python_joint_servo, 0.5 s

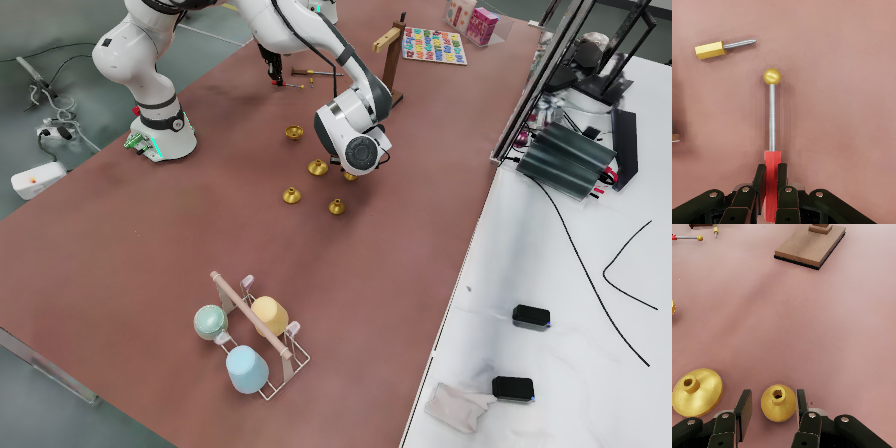R joints 13 38 -16 -98 51 104 -140, 582 -371 94, -26 66 -71, 93 37 0, 41. L joints -69 33 -15 -114 29 138 -126, 111 -45 27, 18 11 -98, 37 -93 -4, 14. Camera 848 -1136 859, -22 56 -80, 89 45 7
right.servo_j([0.222, 0.658, -0.280, -1.718, 0.896, 1.817, -2.446])
right.gripper.move(0.041)
left.servo_j([-1.210, 0.582, -0.264, -1.985, 0.505, 2.409, -2.196])
left.gripper.move(0.014)

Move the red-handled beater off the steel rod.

left.servo_j([-1.237, 0.626, -0.226, -1.936, 0.561, 2.431, -2.218])
left.gripper.move(0.000)
